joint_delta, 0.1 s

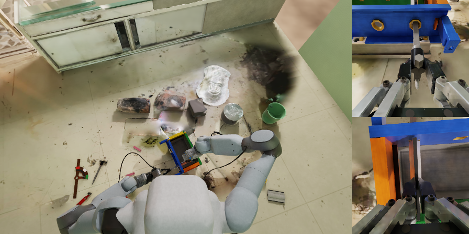R joints 16 54 -99 98 27 -22 -32, 319 -98 146, -10 21 -97, 91 42 -1, 5. L joints 74 -41 18 -92 -15 -12 16, 251 50 116, 36 -78 -51, -91 -42 0, 19. Camera 46 15 1509, 41 -2 -91, 0 -100 2

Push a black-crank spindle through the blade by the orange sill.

R500500500500501501500498 L493488503499504511499486
